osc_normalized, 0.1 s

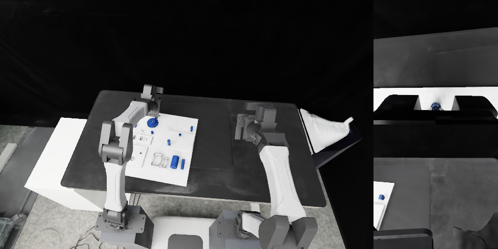R 332 -250 207, 72 1 -69, 1 -100 -1, 72. L 526 175 42, 60 -9 -79, -15 -99 0, 12. Camera -118 -5 913, 56 1 -83, 5 -100 3

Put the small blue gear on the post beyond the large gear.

[0.000, 0.000, 0.000, 0.000, 0.000, 0.000, -0.95, 0.000, 0.000, -0.009, 0.007, 0.003, 0.003, 1.00]
